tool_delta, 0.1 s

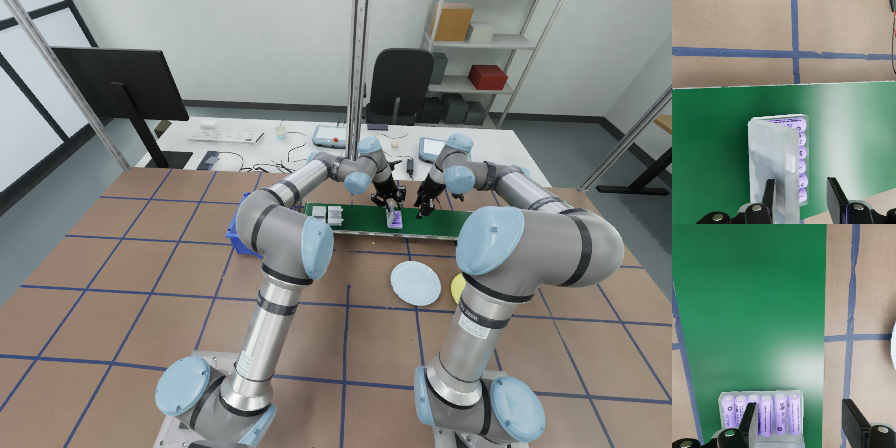R 328 764 734, -18 98 1, -8 0 -100, 61. L 246 791 778, 42 91 -3, 90 -43 -7, 40. Camera 936, 1 75 66, 100 -2 0

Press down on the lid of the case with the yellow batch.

R515500482500509500527 L500517516500500500499
